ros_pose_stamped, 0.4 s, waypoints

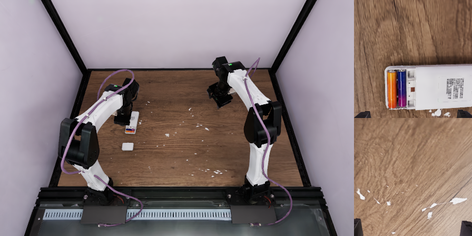R 408 -179 138, 11 11 -99, -85 -51 -15, 60. L 329 255 116, 16 25 -96, 99 -7 14, 50. Camera -177 -1 946, 52 1 -85, 0 -100 -1
right_pose: {position: {x: 0.4075, y: -0.1793, z: 0.1381}, orientation: {x: -0.868, y: 0.491, z: -0.023, w: 0.075}}
right_gripper: {position: 0.0600}
left_pose: {position: {x: 0.3292, y: 0.2553, z: 0.1164}, orientation: {x: -0.718, y: -0.680, z: -0.144, w: 0.036}}
left_gripper: {position: 0.0498}

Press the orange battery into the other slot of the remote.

right_pose: {position: {x: 0.4077, y: -0.1793, z: 0.1381}, orientation: {x: -0.868, y: 0.491, z: -0.024, w: 0.075}}
right_gripper: {position: 0.0602}
left_pose: {position: {x: 0.3274, y: 0.2561, z: 0.1288}, orientation: {x: -0.721, y: -0.676, z: -0.149, w: 0.032}}
left_gripper: {position: 0.0698}
